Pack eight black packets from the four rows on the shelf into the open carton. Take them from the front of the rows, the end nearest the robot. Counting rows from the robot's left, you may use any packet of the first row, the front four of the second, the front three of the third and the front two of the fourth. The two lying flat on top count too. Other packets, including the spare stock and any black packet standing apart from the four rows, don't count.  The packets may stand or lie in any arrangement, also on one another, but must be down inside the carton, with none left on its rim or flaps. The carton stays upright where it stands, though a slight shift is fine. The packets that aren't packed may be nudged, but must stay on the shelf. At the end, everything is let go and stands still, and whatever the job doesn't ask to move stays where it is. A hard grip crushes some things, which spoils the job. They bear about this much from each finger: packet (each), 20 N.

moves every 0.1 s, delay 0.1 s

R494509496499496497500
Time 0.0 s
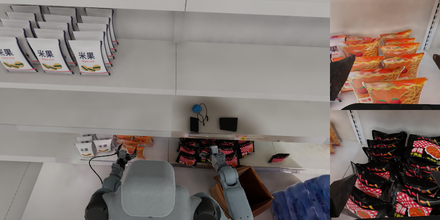C557 R575806372480557579597498526101e607761224 L445807376520525595598498480101e412782216

R488518492498492495500
R483527487496489494500e526468509
R482531486495488493500e530463515
R486525488496491494500
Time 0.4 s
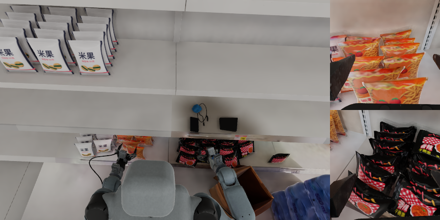C557 R569814368474562574591490540101e613753228 L445807376520525595598498480101e412782216

R486525488496490493500
R484528487496487492500e522476523
R483528487495485491500e524472529
R486526487495485490500
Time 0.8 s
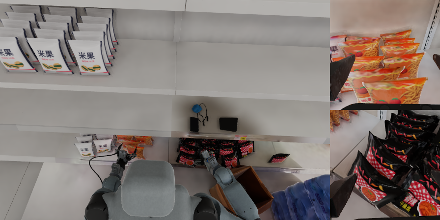C557 R564823364470569566582483554101e620745236 L445807376520525595598498480101e412782216

R488519490495485491500
R490516492495485491500
R494513495496485490500e516474538
R495511495495485490500e513477536
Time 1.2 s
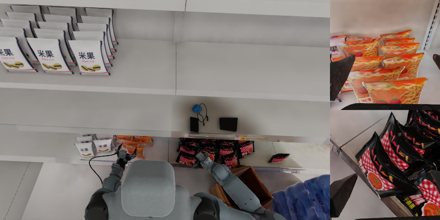C557 R560830361467576555566477571101e626738248 L445807376520525595598498480101e412782216

R496509496495485491500
R496508497496486491500
R496508497496486491500
R495507497496486492500
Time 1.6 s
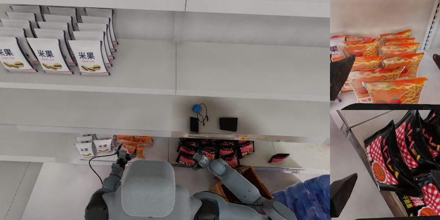C557 R558833359467584543545474585101e629736257 L445807376520525595598498480101e412782216

R497504500498492495500
R498504500498493495495
R497506497497491494495
R496505499497491495500
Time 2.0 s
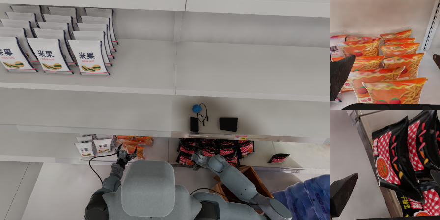C557 R556835358470589534529474592097e627742262 L445807376520525595598498480101e412782216

R496505499497492495500
R497505499498492494500
R497503499499495497500e500503508
hold
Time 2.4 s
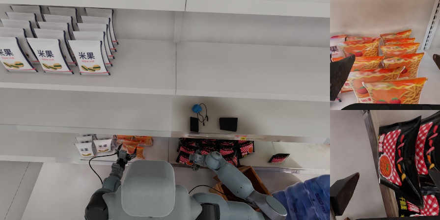C557 R555837358472591530520475595097e627745265 L445807376520525595598498480101e412782216

hold
hold
hold
R500506505499501501500
R499512510498502501500
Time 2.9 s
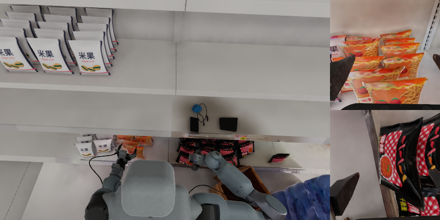C557 R555837358472591530520475595097e626747266 L445807376520525595598498480101e412782216

R498516513498503502500
R498516514498504502500
R499517513498503501500
R498518511498503501500
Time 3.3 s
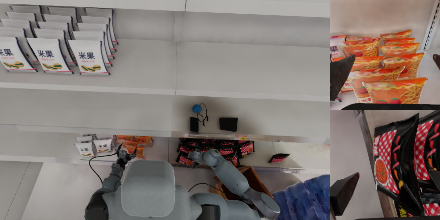C557 R554845364471591528525478594097e623755269 L445807376520525595598498480101e412782216

R499519505
R500519500
R499518497
R498518496499500501500
